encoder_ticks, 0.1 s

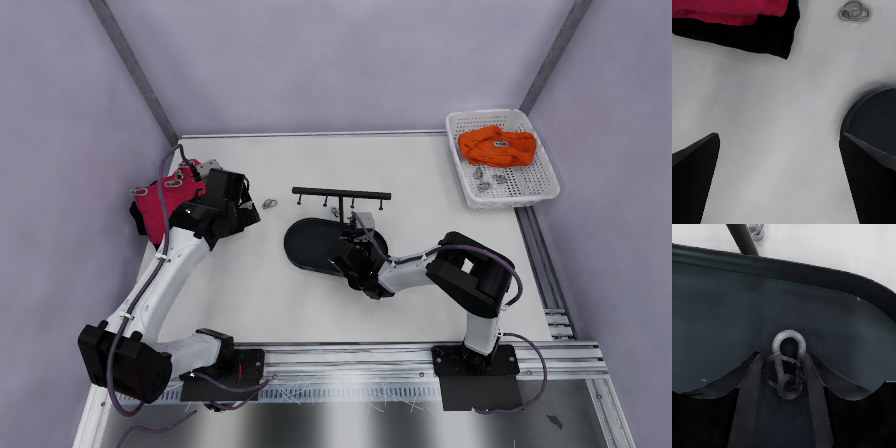R joints 58 106 47 16 47 39, 305 -20 36, 88 4 -47, 1 -100 -8, 29. L joints -17 68 64 -50 -26 -34, 289 275 205, 64 26 -72, 42 -91 5, 84. Camera -177 13 955, 52 1 -86, -1 -100 -2
2704,3257,2578,2235,2580,2490,29,1853,2820,2782,1474,1747,1662,84

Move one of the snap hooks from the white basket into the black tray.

2703,3286,2597,2243,2608,2492,0,1853,2820,2782,1474,1747,1662,84
